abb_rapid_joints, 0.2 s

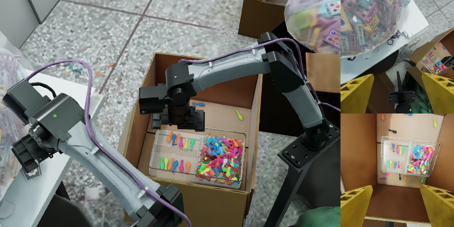R joints 55 121 102 -72 12 97, 258 0 83, 15 -14 -98, -67 -74 0, 92. L joints 12 78 98 -83 7 10, 277 349 303, 46 -2 -89, 0 -100 2, 93. Camera -279 463 1094, 47 -38 -80, -63 -78 0
T_ROB_R: MoveAbsJ [54.8,121.2,102.1,-72.5,11.6,97.4], vmax, fine, tool0;
T_ROB_R: g_MoveTo 91.8;
T_ROB_L: MoveAbsJ [12.2,77.6,97.8,-83.3,6.8,10.4], vmax, fine, tool0;
T_ROB_L: g_MoveTo 93.0;

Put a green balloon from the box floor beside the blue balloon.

T_ROB_R: MoveAbsJ [54.7,121.9,102.2,-72.6,11.6,97.3], vmax, fine, tool0;
T_ROB_R: g_MoveTo 92.3;
